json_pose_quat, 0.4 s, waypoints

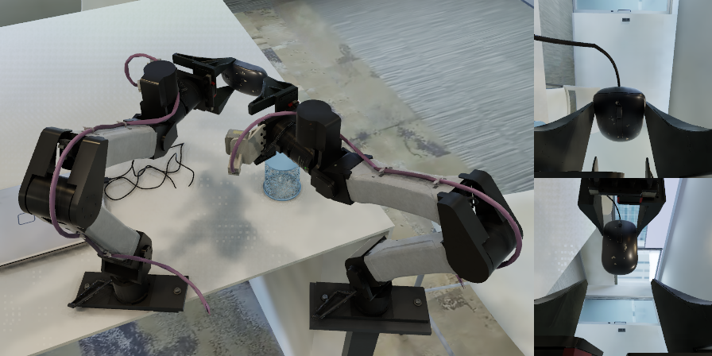R 273 -17 275, 75 66 -2, 2 2 100, 86. L 362 69 272, 91 -41 -4, 3 -1 100, 63. Camera -581 -61 938, 70 4 -71, 5 -100 0
{"right": {"position": [0.273, -0.017, 0.275], "rotation": [0.290, 0.296, 0.652, 0.635], "gripper": 0.086}, "left": {"position": [0.362, 0.069, 0.272], "rotation": [0.583, 0.604, 0.392, 0.377], "gripper": 0.063}}

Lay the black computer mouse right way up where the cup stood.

{"right": {"position": [0.273, -0.018, 0.278], "rotation": [0.292, 0.291, 0.648, 0.640], "gripper": 0.087}, "left": {"position": [0.364, 0.070, 0.276], "rotation": [0.587, 0.595, 0.393, 0.384], "gripper": 0.023}}
